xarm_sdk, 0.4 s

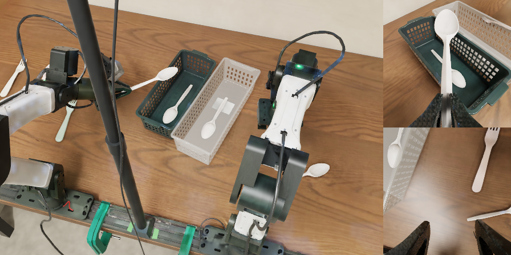R 279 -252 170, 18 15 -97, 24 -97 -11, 45. L 302 142 160, 56 -68 -47, -77 -63 0, 10. Camera -278 -197 977, 52 14 -84, 26 -97 0
right.set_servo_cartesian([279.4, -251.9, 169.8, -173.8, -11.8, 12.6])
right.set_gripper_position(421)
left.set_servo_cartesian([301.7, 142.1, 160.2, -179.5, -61.8, -51.2])
left.set_gripper_position(95)

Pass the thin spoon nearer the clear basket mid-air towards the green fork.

right.set_servo_cartesian([265.1, -293.7, 146.7, -173.9, -6.8, -9.3])
right.set_gripper_position(385)
left.set_servo_cartesian([299.8, 186.7, 112.3, -181.6, -58.7, -25.0])
left.set_gripper_position(0)
